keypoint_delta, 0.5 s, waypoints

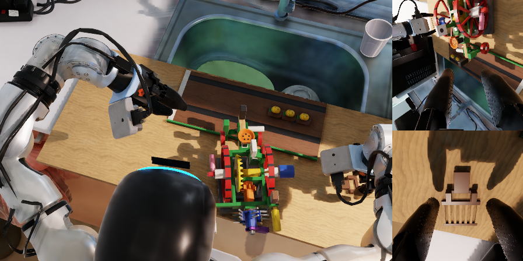R 322 814 325, -1 100 0, 0 0 100, 55. L -39 629 383, 71 70 -6, -69 71 17, 32. Camera 860, 0 88 47, 100 0 0

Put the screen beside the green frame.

R498516499500499539500499459 L500500500497503501503496499
